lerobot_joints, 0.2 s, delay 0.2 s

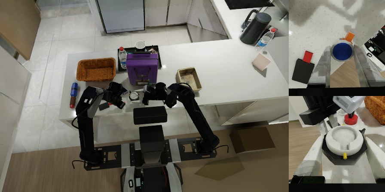R joints 35 142 -52 -77 43 -11, 348 68 120, 18 97 -16, 98 -19 -1, 68. L joints -25 120 -58 10 -5 21, 333 167 59, 20 -22 -96, -71 -70 1, 36. Camera -141 27 1065, 46 -3 -89, -10 -100 -2
{"right_j1.pos": 35.3, "right_j2.pos": 142.1, "right_j3.pos": -51.8, "right_j4.pos": -77.4, "right_j5.pos": 43.2, "right_j6.pos": -11.2, "right_grip.pos": 68, "left_j1.pos": -24.8, "left_j2.pos": 119.5, "left_j3.pos": -58.1, "left_j4.pos": 10.3, "left_j5.pos": -4.9, "left_j6.pos": 20.8, "left_grip.pos": 36}

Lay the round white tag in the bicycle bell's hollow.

{"right_j1.pos": 35.3, "right_j2.pos": 142.1, "right_j3.pos": -51.8, "right_j4.pos": -77.4, "right_j5.pos": 43.2, "right_j6.pos": -11.2, "right_grip.pos": 27, "left_j1.pos": -32.3, "left_j2.pos": 112.8, "left_j3.pos": -80.9, "left_j4.pos": 40.8, "left_j5.pos": -6.4, "left_j6.pos": 25.1, "left_grip.pos": 0}
